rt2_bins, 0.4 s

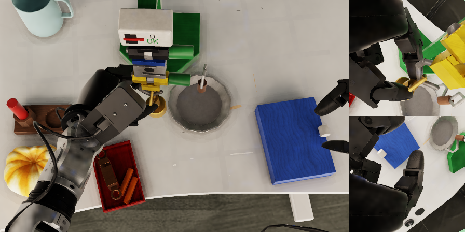R 224 -195 185, 7 71 -70, 99 -10 0, 38, tips 2 58 132, 0 107 127, -44 44 62. L 341 43 107, -4 -78 -63, -99 11 -7, 14, tips 18 -72 127, 17 -89 131, -33 -36 59. Camera 65 55 777, 34 -6 -94, -18 -98 0

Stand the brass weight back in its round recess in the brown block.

0 128 128 128 128 128 128 142 128 128 128 128 128 128 128 128 128 128 129 129 127 128 129 128 126 139 131 126 118 131 128 128 128
